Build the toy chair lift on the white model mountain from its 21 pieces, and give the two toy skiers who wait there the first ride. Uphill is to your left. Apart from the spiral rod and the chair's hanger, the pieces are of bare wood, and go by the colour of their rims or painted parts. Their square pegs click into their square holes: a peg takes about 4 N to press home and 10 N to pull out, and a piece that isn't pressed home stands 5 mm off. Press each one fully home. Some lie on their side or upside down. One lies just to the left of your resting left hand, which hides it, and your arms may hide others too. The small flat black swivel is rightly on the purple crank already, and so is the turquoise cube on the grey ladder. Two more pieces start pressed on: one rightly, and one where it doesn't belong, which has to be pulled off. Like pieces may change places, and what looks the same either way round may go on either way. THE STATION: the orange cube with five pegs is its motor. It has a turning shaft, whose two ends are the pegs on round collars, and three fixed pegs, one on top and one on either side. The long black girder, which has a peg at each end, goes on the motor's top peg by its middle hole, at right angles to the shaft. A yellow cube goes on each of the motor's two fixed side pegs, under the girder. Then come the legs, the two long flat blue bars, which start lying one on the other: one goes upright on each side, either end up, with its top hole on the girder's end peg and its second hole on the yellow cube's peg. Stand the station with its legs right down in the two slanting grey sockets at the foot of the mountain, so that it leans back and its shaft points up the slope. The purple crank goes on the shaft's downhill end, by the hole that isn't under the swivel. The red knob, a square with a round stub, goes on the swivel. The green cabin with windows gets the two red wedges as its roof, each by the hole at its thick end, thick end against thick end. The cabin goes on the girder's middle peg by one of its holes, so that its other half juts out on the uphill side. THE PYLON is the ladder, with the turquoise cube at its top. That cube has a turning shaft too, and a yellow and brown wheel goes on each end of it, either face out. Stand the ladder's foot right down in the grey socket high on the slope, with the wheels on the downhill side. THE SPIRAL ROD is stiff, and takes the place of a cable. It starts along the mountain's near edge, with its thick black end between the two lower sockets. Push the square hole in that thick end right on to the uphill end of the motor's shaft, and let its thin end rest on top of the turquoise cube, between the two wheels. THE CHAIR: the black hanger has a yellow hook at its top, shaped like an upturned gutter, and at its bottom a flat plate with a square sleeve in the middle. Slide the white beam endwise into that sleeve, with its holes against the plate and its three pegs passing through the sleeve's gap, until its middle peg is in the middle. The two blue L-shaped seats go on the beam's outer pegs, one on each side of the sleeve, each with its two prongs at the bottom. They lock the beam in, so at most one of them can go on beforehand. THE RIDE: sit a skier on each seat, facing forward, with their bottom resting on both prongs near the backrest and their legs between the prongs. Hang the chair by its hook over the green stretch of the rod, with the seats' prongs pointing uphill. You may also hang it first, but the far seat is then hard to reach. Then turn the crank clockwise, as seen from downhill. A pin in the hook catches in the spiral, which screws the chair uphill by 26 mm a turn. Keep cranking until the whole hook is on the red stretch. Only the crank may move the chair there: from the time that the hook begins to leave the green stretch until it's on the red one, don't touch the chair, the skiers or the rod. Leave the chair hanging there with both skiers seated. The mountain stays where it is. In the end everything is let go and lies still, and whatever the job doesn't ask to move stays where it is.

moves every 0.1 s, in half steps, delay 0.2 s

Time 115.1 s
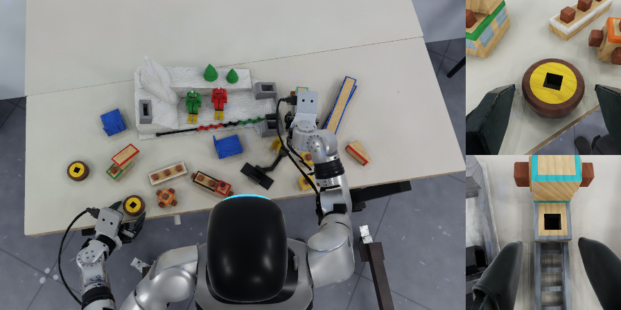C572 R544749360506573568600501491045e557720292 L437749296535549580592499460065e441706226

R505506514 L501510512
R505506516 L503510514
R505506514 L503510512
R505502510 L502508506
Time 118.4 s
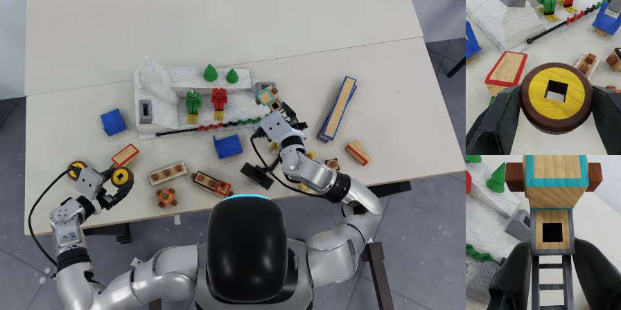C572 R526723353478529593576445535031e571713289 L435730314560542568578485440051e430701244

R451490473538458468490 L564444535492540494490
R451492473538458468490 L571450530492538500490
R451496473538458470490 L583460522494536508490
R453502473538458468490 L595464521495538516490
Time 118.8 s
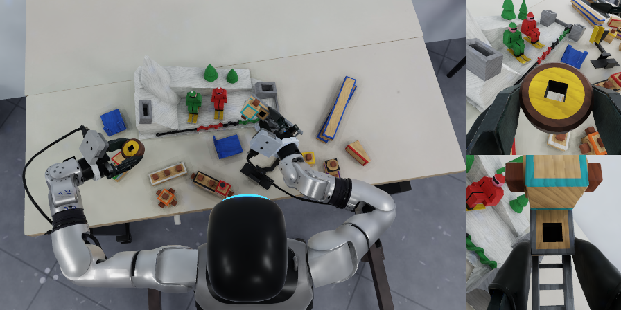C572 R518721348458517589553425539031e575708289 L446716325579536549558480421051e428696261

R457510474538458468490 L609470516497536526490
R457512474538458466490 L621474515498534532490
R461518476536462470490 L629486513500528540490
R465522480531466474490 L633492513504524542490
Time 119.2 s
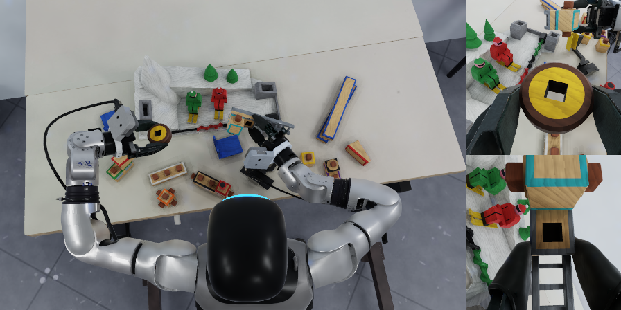C572 R509722343438508578528410532031e576705290 L464707330585543530540485410051e430694273

R481518489521480483490 L626502511506514542490
R492508498510492493490 L616506510506508540490
L596510509506500534490
R502496506 L584510510508498528490
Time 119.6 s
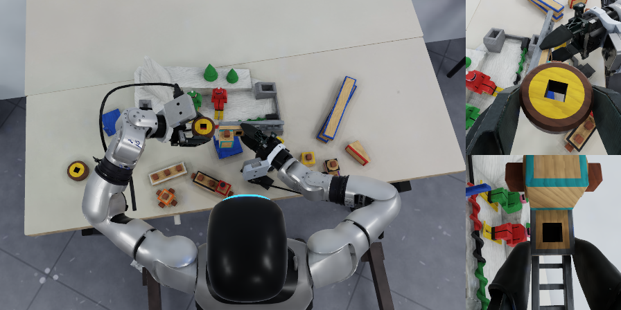C572 R504725339425506566511403521031e575703291 L488705331576562519527496404051e437692287

R502496506 L550520507507496518490
R504496506 L526526503507498510490
R504496506 L506514504506498504490
R504496506 L508496504508500500490
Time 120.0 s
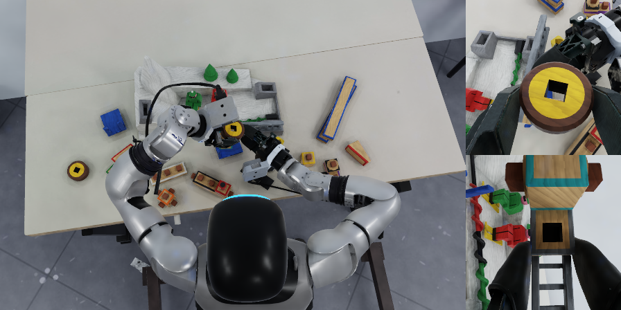C572 R503725339425506566510403521031e575704291 L501710332566573520527502404051e447692297

R502498504 L506486506508500498490
L508484504506502498490
L506482504506502496490
L506482506506502496490
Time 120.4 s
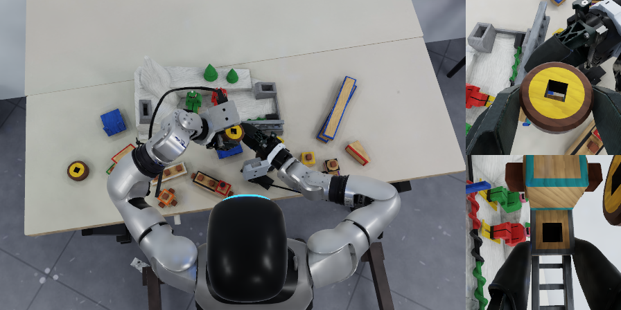C572 R504724340425505566511403520031e575704291 L501713332564574521528502404051e447693297

L504486506
L504490504
L502494502
hold
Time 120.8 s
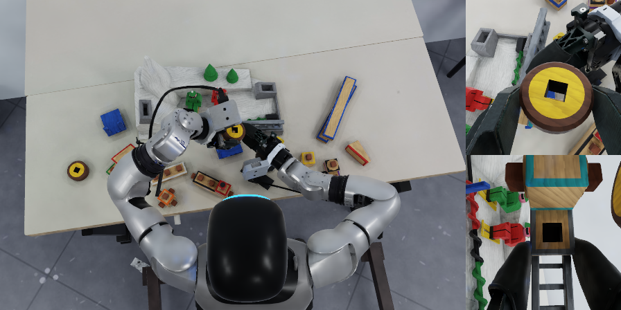C572 R504724340425505566511403520031e575704291 L502711332565573522527505404051e447693297

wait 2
L492506504500498502490
L484514507500496504490
L486518505
L490520499
L496516498
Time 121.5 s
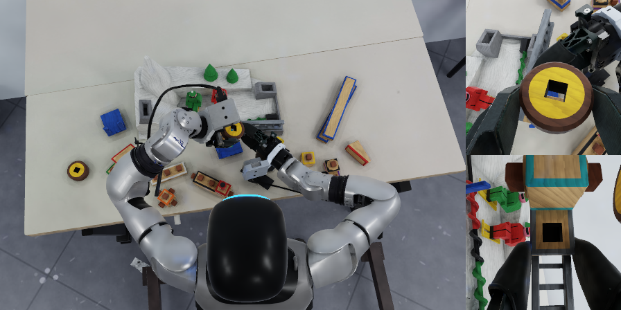C572 R504725340425505566511403520031e575704291 L501711333565573523528506404051e446693296

L496514498
L498510498
L498510498
L496508502
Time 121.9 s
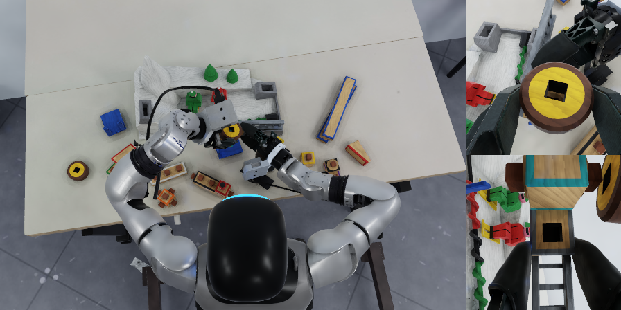C572 R504725340425505566511403520031e575704291 L500713333564573523529505404051e446694296

L494508502
L490508503
L488510505
L488510505
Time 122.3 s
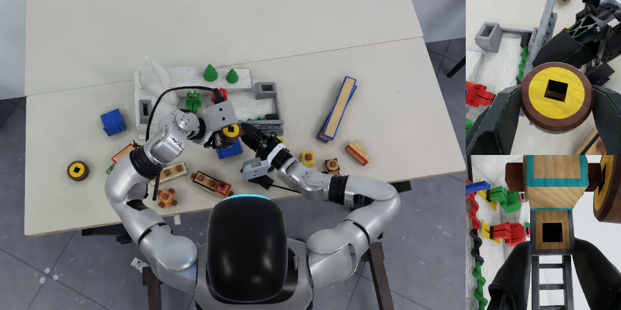C572 R504725340425505566511403520031e575704291 L499714333564573524529506404051e445695295

L488510505
L488510505
L488510507
L490510505494492496490
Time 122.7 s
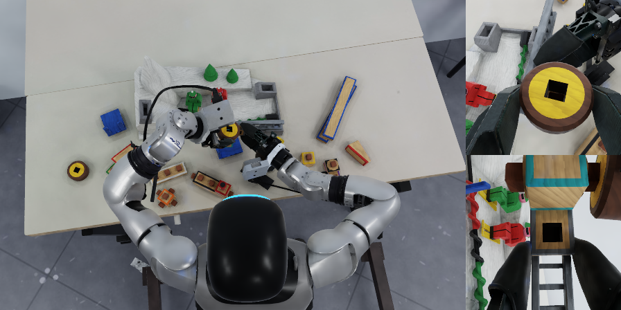C572 R504725340425505566511403520031e575704291 L499714334565572522526505404051e445695295

L490508505487490487490
L492506504483488481490
L496502502481490481490
L498502500483490481490
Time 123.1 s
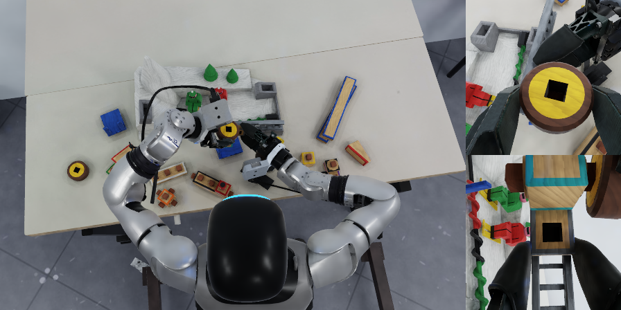C572 R504725340425506566510403520031e575704291 L498715334568570520528500404051e444696294

L500502498483492481490
L500514494485494487490
L502524492486496493490
L501532490488494497490
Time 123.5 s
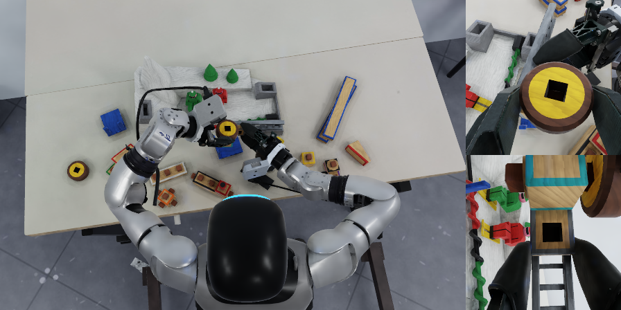C572 R504725340426505567511403520031e575704291 L498715334575564517532488406051e444698293

R500496500 L501536488486492499490
R498492500 L499534488486494501490
R498490500 L499530488488496503490
R496488500 L499526488488506501490
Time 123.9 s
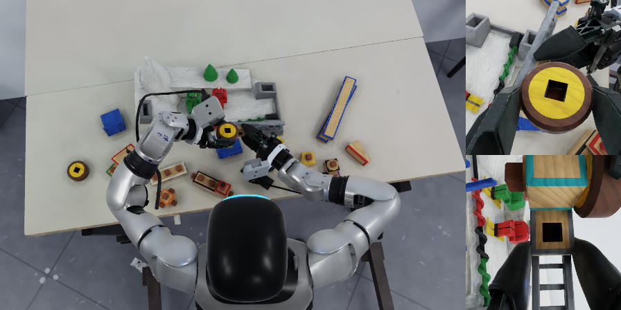C572 R504726340426507567509403521031e575704291 L498718334576562517535483408051e444701293

R496488500 L499524486488514501490
R496490500 L499524486488512501490
R496490500 L497524486490504503490
R496490500 L498510492494498506490
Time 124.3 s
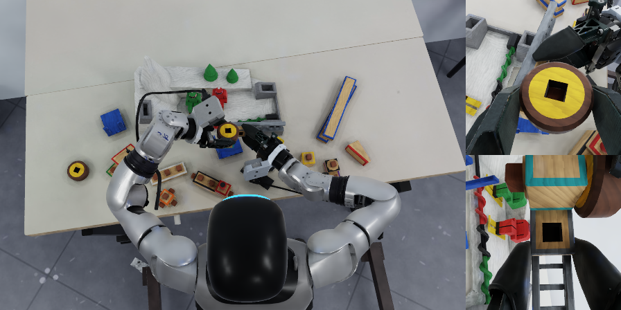C572 R505726340426508567509403521031e575704291 L499718334578561514531482407051e444701293

R496492500 L498496494500494506490
R496492500 L498488498502496506490
L498482500506496504490
R498504498 L498492498
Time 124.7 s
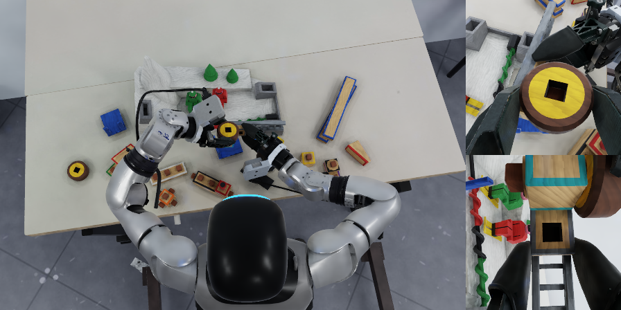C572 R504724340426505567511402519031e575704291 L498716334577562516533484407051e444700293

R500512496496498496490
R500514496494500496490 L500504496
R500514498496500496490 L500504496
R502514498 L500504498
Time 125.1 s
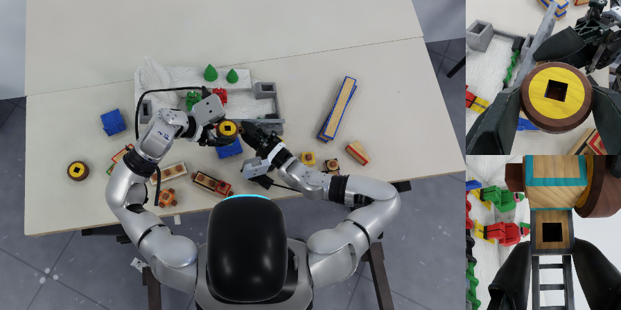C572 R504723340426503567512402518031e575704292 L498715334576563518533486407051e444699293

R502510498
R502510498
R502508500
R502508500
R502506500
R502504500
R502504500
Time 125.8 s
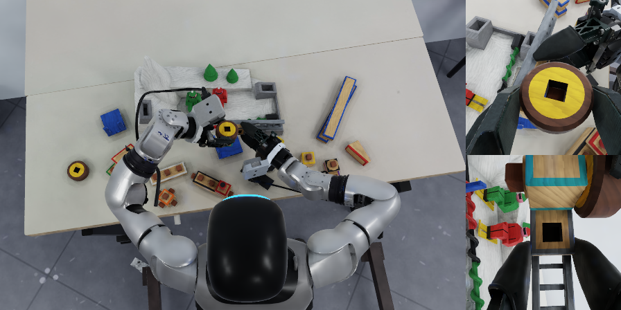C572 R504724340426504567511402518031e575704292 L498716334575564517534485407051e444699293

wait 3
L500498500500502500515
L500498500500502500515
L500498500500500500511
R502492504 L496506500
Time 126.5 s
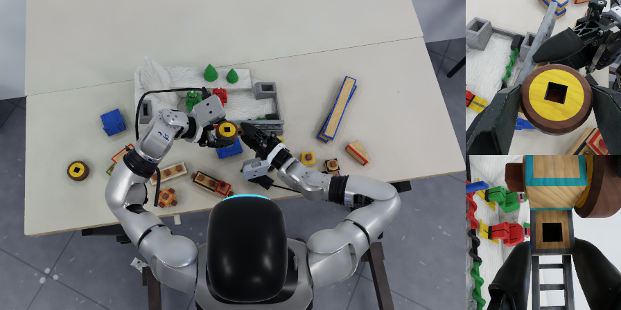C572 R504725340425506566510402520031e575704291 L498715334576563517533486407059e444699293

R502492504 L496504500
R502492504
R500494502
R500494502
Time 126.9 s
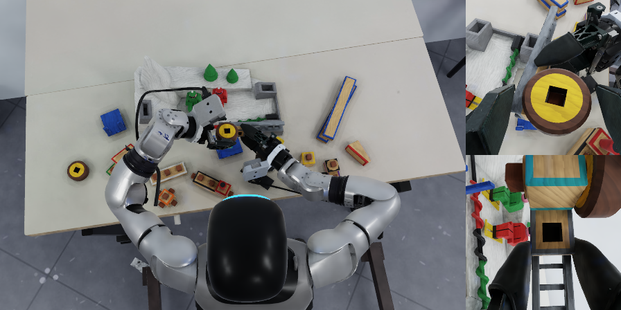C572 R504725340425506566510403520031e575704291 L498715334575563517533486407064e444699293

R500496502
L484488495
L468476490
L445470485500494498500
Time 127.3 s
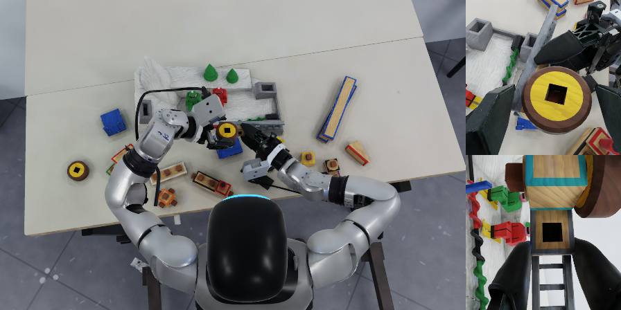C572 R504725340426505567510402520031e575704291 L498715334575563517534485407064e444698293

L435470480500492494500
L417492478499482488500
L407512477501474482500
L407520479503470480500
